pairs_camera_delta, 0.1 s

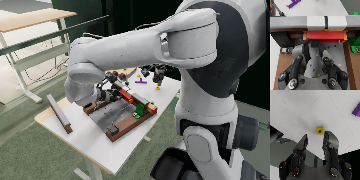R 150 -43 1138, -6 86 51, -25 -51 82, 39. L -91 36 963, 65 7 76, 66 45 -60, 20. Camera 698, 0 -80 -60

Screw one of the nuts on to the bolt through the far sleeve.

R: position x=+2 y=-2 z=+3 rotation rx=+2.5 ry=-1.0 rz=-2.0 grip=-1 | L: position x=+0 y=+0 z=+0 rotation rx=-0.1 ry=+0.0 rz=+0.0 grip=-20
